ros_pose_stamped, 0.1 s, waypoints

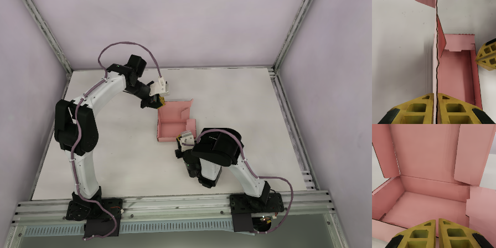R 287 -26 50, 95 28 -15, 29 -96 0, 0. L 379 48 167, 1 -65 -76, -100 0 -1, 1. Camera -179 -23 900, 53 -3 -85, -4 -100 1
right_pose: {position: {x: 0.2866, y: -0.0262, z: 0.0503}, orientation: {x: -0.749, y: -0.111, z: -0.647, w: 0.093}}
right_gripper: {position: 0.0000}
left_pose: {position: {x: 0.3788, y: 0.0476, z: 0.1671}, orientation: {x: 0.660, y: -0.666, z: 0.250, w: 0.241}}
left_gripper: {position: 0.0006}

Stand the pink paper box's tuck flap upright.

right_pose: {position: {x: 0.2867, y: -0.0255, z: 0.0507}, orientation: {x: -0.749, y: -0.112, z: -0.647, w: 0.093}}
left_pose: {position: {x: 0.3792, y: 0.0483, z: 0.1670}, orientation: {x: 0.664, y: -0.661, z: 0.254, w: 0.240}}
left_gripper: {position: 0.0000}
